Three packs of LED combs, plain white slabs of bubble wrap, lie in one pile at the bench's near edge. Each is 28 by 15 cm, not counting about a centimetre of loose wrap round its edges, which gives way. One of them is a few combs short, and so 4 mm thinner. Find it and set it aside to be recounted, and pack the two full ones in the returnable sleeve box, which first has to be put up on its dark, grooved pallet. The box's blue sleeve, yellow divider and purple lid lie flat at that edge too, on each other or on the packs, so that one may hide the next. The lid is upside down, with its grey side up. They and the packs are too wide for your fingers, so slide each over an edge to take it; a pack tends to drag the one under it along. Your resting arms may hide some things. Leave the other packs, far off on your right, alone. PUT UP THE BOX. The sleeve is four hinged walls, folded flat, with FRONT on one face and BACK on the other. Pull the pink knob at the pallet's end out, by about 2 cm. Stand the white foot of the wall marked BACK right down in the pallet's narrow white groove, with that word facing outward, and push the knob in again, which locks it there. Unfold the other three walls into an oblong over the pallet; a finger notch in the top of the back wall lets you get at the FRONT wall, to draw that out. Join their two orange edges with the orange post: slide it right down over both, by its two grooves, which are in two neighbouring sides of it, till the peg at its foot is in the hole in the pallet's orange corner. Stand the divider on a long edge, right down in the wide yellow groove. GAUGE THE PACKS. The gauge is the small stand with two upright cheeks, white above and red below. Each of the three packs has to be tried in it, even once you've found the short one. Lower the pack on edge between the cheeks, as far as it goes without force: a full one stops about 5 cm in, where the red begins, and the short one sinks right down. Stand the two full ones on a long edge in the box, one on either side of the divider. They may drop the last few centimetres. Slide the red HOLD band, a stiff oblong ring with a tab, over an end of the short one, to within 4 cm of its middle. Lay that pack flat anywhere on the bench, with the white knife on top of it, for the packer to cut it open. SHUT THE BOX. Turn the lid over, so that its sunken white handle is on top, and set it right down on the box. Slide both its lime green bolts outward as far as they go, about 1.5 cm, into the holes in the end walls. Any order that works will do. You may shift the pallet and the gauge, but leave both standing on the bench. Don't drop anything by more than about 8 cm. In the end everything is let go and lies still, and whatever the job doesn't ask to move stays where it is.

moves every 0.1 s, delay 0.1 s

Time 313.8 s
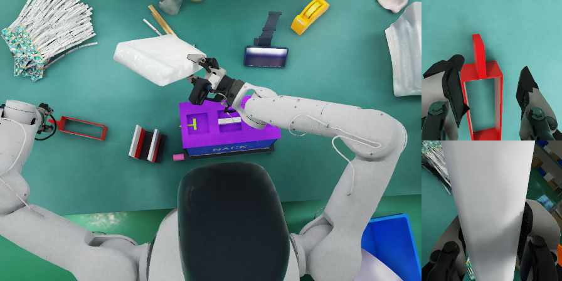C581 R477730346415500552543442570044e587682284 L349802322488597523523480595047e380692248

L494501497
L497500499
L499501498
L499501498
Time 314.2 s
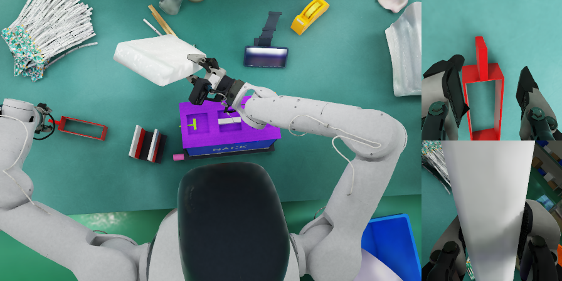C581 R477730346415500552543442570044e587682284 L348802322488597521522482596047e381692250

L499501498
L499501498
L499501498
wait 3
L499510500500500500491
L499518500500500500491
L500520499500500500494
